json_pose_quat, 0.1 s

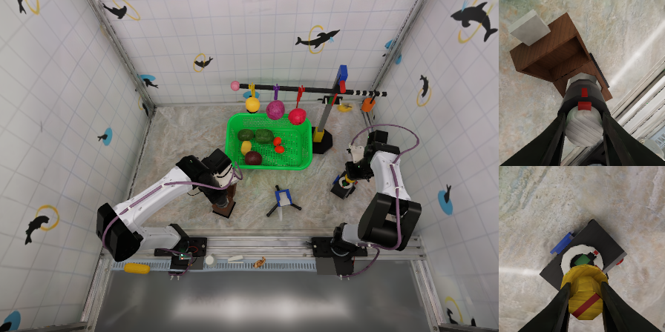R 253 -371 111, 21 2 -98, 11 -99 0, 24. L 162 146 143, 10 -13 -99, -79 -61 0, 29. Camera -177 1 945, 50 4 -87, 1 -100 -4
{"right": {"position": [0.253, -0.371, 0.111], "rotation": [0.006, -0.993, -0.056, -0.107], "gripper": 0.024}, "left": {"position": [0.162, 0.146, 0.143], "rotation": [0.036, 0.894, -0.439, 0.075], "gripper": 0.029}}

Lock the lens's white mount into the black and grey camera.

{"right": {"position": [0.254, -0.368, 0.112], "rotation": [0.007, -0.992, -0.058, -0.109], "gripper": 0.012}, "left": {"rotation": [0.036, 0.895, -0.439, 0.075], "gripper": 0.018}}
